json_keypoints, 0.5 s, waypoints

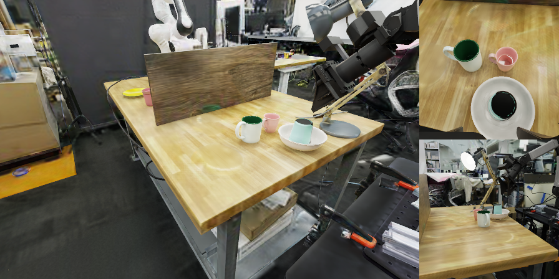R 368 -96 166, 67 13 -73, 13 -99 -6, 74. Camera 94 503 387, 71 -50 -50, -58 -81 -2
{"arm": {"points": [286.8, -111.6, 252.8, 361.9, -49.2, 168.7, 373.8, -142.3, 162.8]}}

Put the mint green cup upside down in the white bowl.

{"arm": {"points": [285.1, -65.9, 304.1, 366.0, -25.3, 212.4, 357.9, -118.8, 211.8]}}
